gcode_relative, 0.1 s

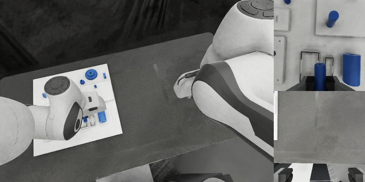R 325 -249 316, -4 -1 -100, -1 -100 1, 78. L 446 158 80, 0 1 -100, 1 -100 -1, 14. Camera 167 8 790, 41 -12 -90, -30 -95 -1

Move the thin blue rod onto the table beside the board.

T2 G91 G1 X-0.8 Y11.0 Z0.1 A0.0 B0.0 C0.0 S11.9
